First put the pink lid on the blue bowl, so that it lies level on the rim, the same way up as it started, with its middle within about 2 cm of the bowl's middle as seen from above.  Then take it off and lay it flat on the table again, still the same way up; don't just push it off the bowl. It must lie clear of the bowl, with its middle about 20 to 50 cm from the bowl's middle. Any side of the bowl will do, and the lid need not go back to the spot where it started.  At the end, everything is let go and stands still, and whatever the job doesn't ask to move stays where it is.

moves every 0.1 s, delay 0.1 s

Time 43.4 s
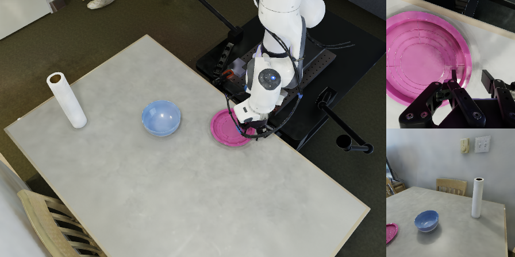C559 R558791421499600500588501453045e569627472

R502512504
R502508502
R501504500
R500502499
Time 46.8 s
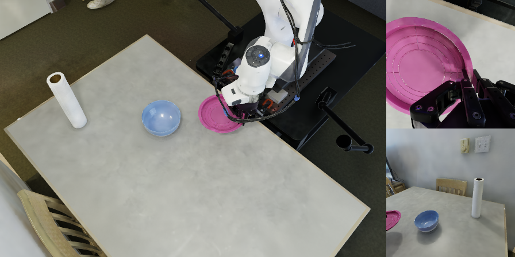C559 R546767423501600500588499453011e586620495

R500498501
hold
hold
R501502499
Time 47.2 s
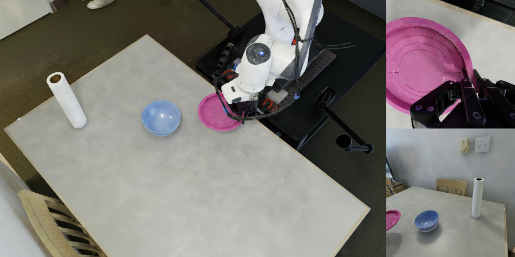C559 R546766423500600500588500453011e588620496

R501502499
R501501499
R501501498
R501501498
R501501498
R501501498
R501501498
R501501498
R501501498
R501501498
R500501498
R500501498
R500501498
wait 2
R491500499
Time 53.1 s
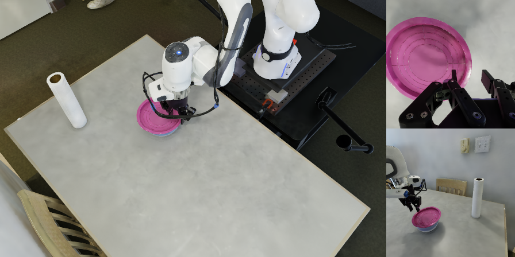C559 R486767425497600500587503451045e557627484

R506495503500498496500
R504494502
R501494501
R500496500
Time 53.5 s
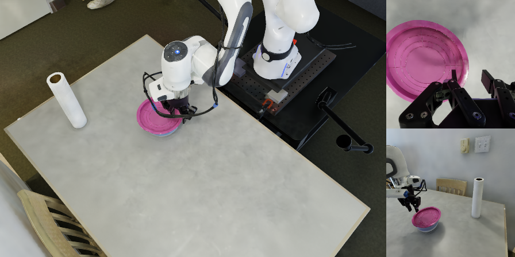C559 R488766426500600500588500453045e558626485

R500498499
hold
hold
hold
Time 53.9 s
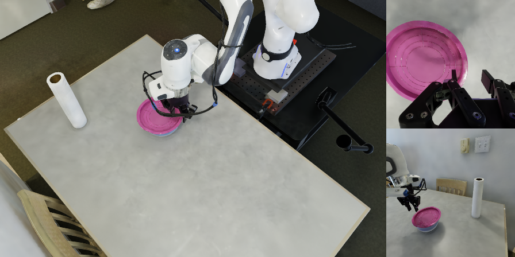C559 R488765426500600500588499453045e558626485

hold
R499509500
R498517500
R498526500
R497533500
R495532499
R494528499
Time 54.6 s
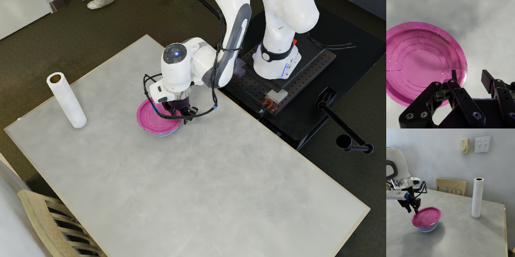C559 R489771426502600500588498453045e555627484

R493520499
R492512499500500503500
R492508499500500504500
R492506499500500504500
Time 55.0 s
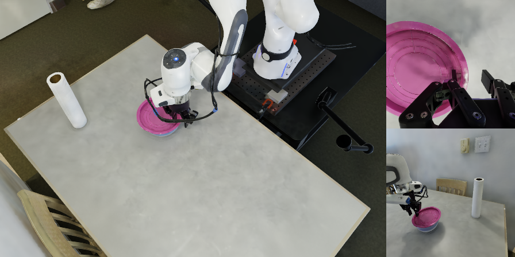C559 R490774426503600500588497453045e553629482

R492506500500500503460
R493506500500501503460
R495506500500501502460
R497505499500501502468
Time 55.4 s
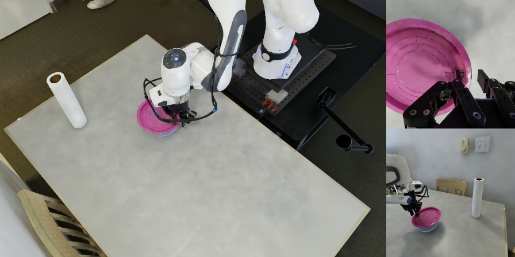C559 R488775426501600499588499453023e552629482

R500503498500501501477
R501501498500500500486
R501500499500500500488
R501500499500500500489
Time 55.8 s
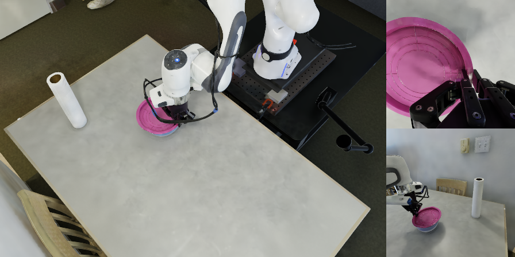C559 R487776426500600500588500453012e552630481

R501500499500500500489
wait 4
R502490499
R502480498
R505470490
R508461484
R509466487
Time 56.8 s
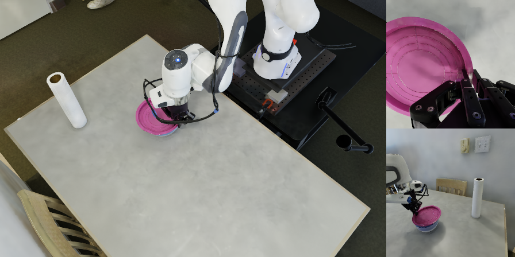C559 R487772423499600499588501453012e553629482

R509474493
R507484501
R505490505501501497490
R505492506501502497490
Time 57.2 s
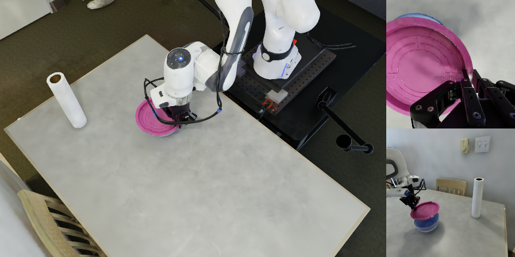C559 R488768420498600499589502454011e556628482

R504491505
R502491504
R501492503
R501495502
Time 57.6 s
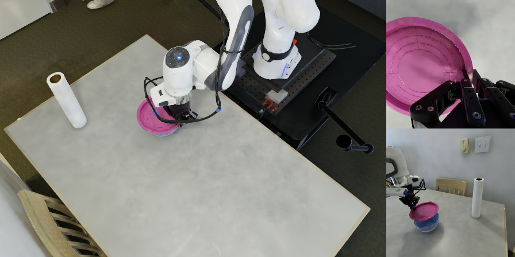C559 R489766421500600500587500452011e557627483

hold
hold
R501502500
R500502501
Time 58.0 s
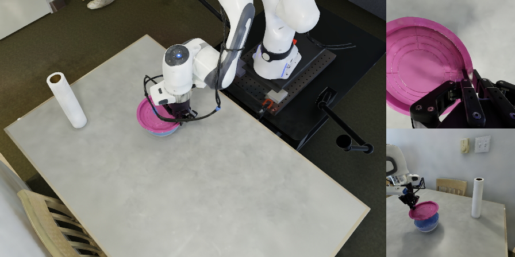C559 R489765421500600500587500452011e558627483

R500502501
R500502501
R500502500
hold
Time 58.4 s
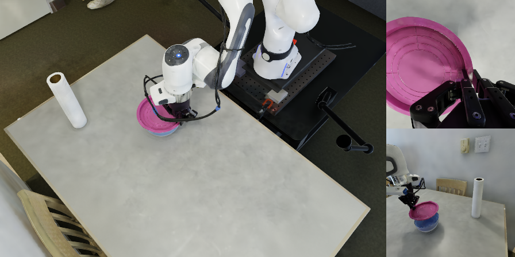C559 R489765421500600500588500452011e558627483

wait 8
R503502490
R506502482
R512503463
R516504447
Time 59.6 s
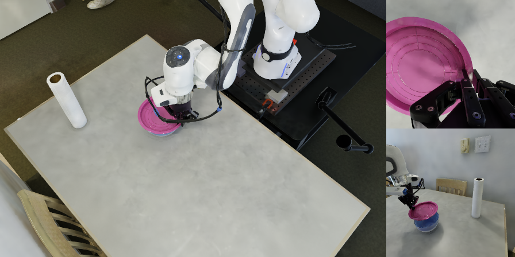C559 R492766419501600500588499453011e557627482

R520505433
R522506427501501502490
R521507426503501502490
R519508427504502502490
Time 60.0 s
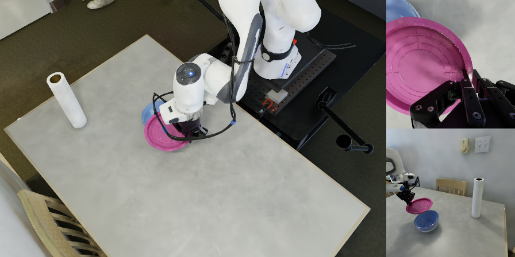C559 R500766398500600498589499454011e556630475

R518509428504502501490
R516510428504502501490
R514522433504502501490
R512534437503502502490
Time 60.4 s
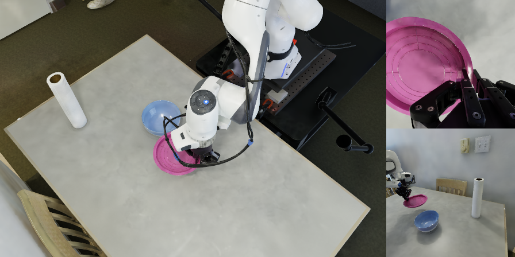C559 R509768377501600499589499454011e553637465

R506552453503503502490
R500565467503503502490
R493562481503502502490
R488554489502502503490
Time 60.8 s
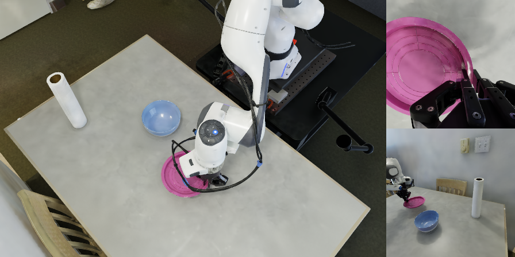C559 R514783366502600500589498454011e549647455

R487537493501502504490
R488524494501502504490
R490512494501502504490
R491505495501501504490
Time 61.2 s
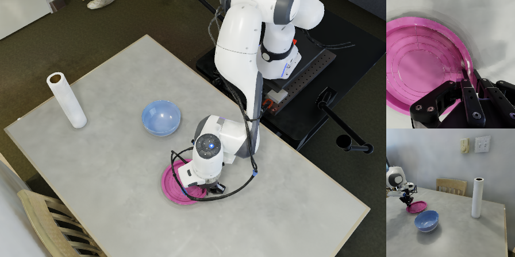C559 R513793365503600500588498453011e546654450

R492504497501501504534
R493504498502501504534
R493504499502501504532
R493504499502501504523
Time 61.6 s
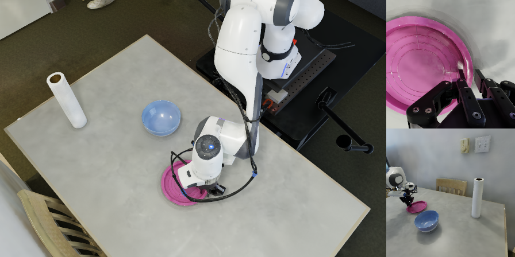C559 R512793364502600500588499453030e546654449

R495504499501501503515
R497502500501501502506
R498501500
hold
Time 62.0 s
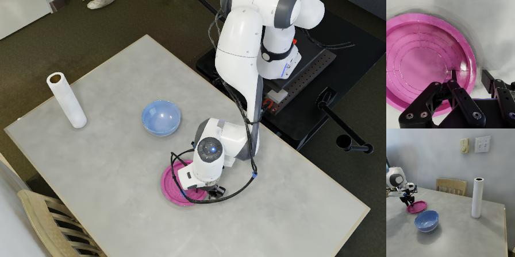C559 R511794364499600502588502452046e546655448

hold
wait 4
R501493501
R501486501
R501471501
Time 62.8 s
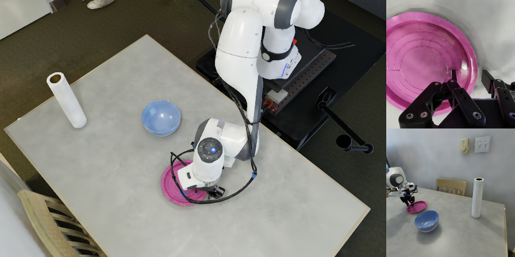C559 R510793363499600501588502452046e547655449

R502456502
R503442504501500499540
R505434505501500499540
R507439506500500498539
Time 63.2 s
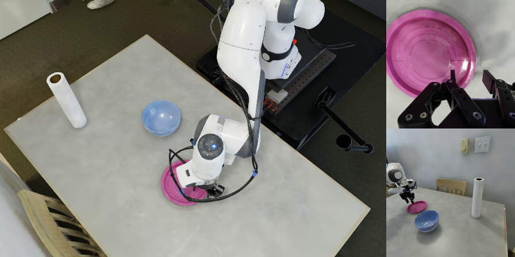C559 R508782362496600502588504452057e549650451

R508448508500500497531
R510467509500499496522
R510483511500499496514
R510494510500498496505
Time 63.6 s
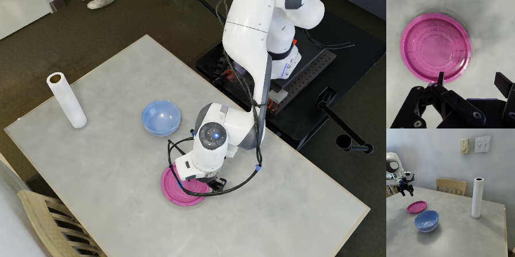C559 R508769361495600501587505451088e552645455

R510498510500498496500
R509498508500498496500
R508496507500498496500
R506495506500498497500
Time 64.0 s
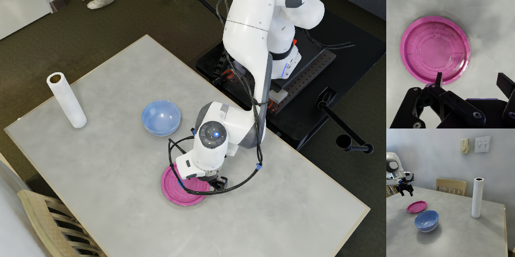C559 R509770362497600502588503452088e552644456

R504495505
R503496504
R502498502
hold
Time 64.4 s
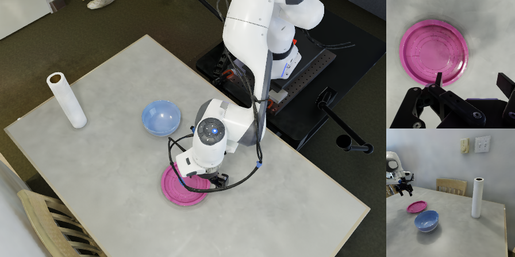C559 R510768364499600502588502453088e552643457

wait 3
R499501499
R499501499
R499501499
R499501499
R499501499
R499501499
R499501499
R499501499
R499501499
R499501499
R499501499
R499501499
R499501499
R499501499
R499501499
hold
hold
R499500498
hold
hold
